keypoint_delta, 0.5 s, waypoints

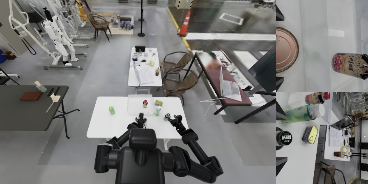R 385 1115 540, -20 41 89, 97 0 22, 67. L 55 1272 591, 4 65 76, 100 1 -6, 95. Camera 1290, 1 78 62, 100 -1 0

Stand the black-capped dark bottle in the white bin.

R499526498497501499506502500 L474459472501496503502496504
